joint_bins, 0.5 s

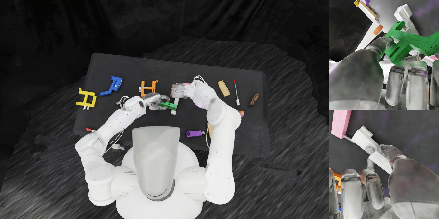R joints 89 -12 -55 53 -115 -33 19, 535 -100 29, 33 -8 -94, -24 -97 0, 22, tips -43 -80 197, -42 -110 198, -24 -78 98, -3 -82 92, 18 -87 80. L joints 40 -34 26 79 -93 7 10, 447 -26 81, -18 -76 -62, 97 -22 0, 18, tips -42 80 194, -43 106 195, -25 75 101, -5 78 96, 15 80 86. Camera 42 -27 1288, 30 1 -96, 2 -100 -1

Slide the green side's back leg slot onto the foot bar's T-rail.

128 128 128 128 128 128 128 0 128 128 128 128 128 128 128 128 128 128 128 128 128 128 128 129 129 128 126 128 129 130 0 128 128 128 128 128 128 128 128 128 128 128 128 128 128 128
